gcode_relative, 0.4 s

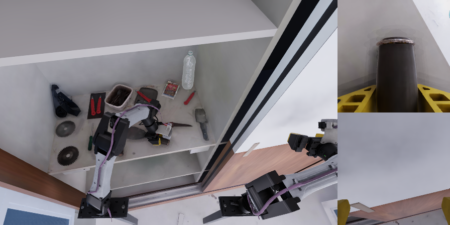R 191 -480 310, 84 1 -54, -2 -100 -4, 94. L 321 68 17, -27 -37 -89, -93 33 14, 36. Camera -109 35 906, 57 -2 -82, -1 -100 1

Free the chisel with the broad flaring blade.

T2 G91 G1 X-0.2 Y0.0 Z-0.5 A0.0 B-0.3 C-0.1 S0.0
